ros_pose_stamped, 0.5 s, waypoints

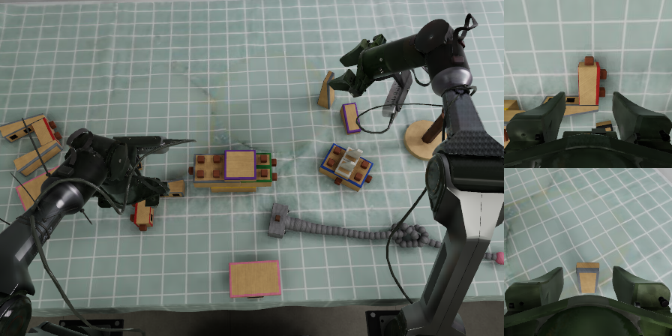R 510 -213 122, 29 57 -77, 88 -47 -1, 57. L 260 202 74, 0 -1 -100, 1 100 -1, 58. Camera 3 -12 856, 38 -1 -93, -3 -100 0
right_pose: {position: {x: 0.5100, y: -0.2130, z: 0.1218}, orientation: {x: -0.807, y: -0.483, z: -0.289, w: 0.178}}
right_gripper: {position: 0.0569}
left_pose: {position: {x: 0.2597, y: 0.2016, z: 0.0745}, orientation: {x: -0.004, y: -1.000, z: 0.003, w: 0.000}}
left_gripper: {position: 0.0576}

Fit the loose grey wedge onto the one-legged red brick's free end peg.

right_pose: {position: {x: 0.5157, y: -0.2045, z: 0.0895}, orientation: {x: -0.806, y: -0.485, z: -0.291, w: 0.178}}
right_gripper: {position: 0.0572}
left_pose: {position: {x: 0.2592, y: 0.2021, z: 0.0475}, orientation: {x: -0.002, y: -1.000, z: 0.003, w: -0.001}}
left_gripper: {position: 0.0582}
